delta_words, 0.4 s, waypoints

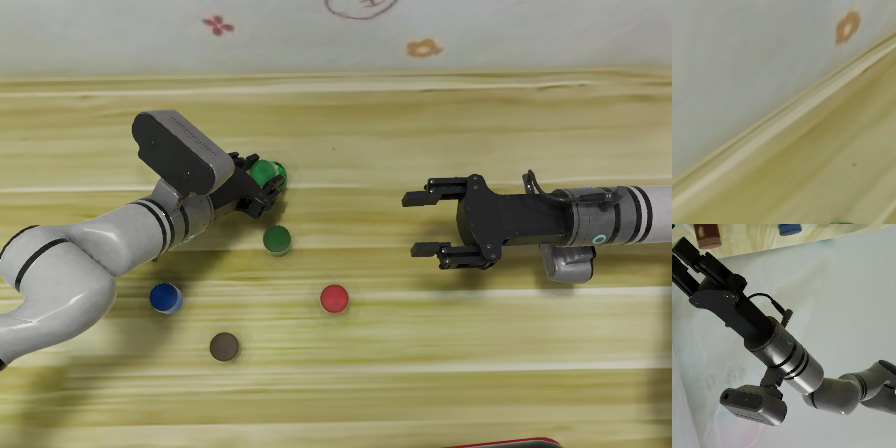R 82 621 149, -98 -20 -9, 12 -17 -98, 46. L -92 799 253, 44 75 50, 75 0 -66, 35. Camera 863, 0 97 23, 100 0 0

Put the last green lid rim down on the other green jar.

R open 1 L right 1 down 8 away 2 tipaway 0 close 6
